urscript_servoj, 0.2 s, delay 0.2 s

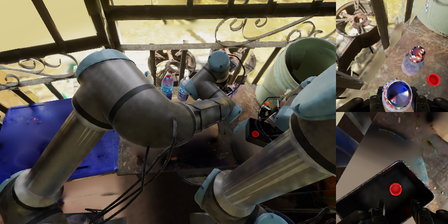R joints 44 -76 131 -145 -90 12, 394 -488 100, 0 0 -100, 84 54 0, 45. L joints 37 -37 76 -154 -90 -176, 618 -319 86, 25 -33 -91, -84 -55 -3, 45. Camera 78 8 867, 46 -6 -89, -4 -100 5
servoj([0.7758, -1.3220, 2.2848, -2.5340, -1.5726, 0.2068]) # right
rq_move(124) # right
servoj([0.6502, -0.6475, 1.3278, -2.6796, -1.5683, -3.0644]) # left
rq_move(123) # left

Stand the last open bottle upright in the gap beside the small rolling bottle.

servoj([0.7788, -1.1960, 2.3300, -2.7029, -1.5726, 0.2098]) # right
rq_move(139) # right
servoj([0.6505, -0.6236, 1.3277, -2.7030, -1.5688, -3.0635]) # left
rq_move(240) # left
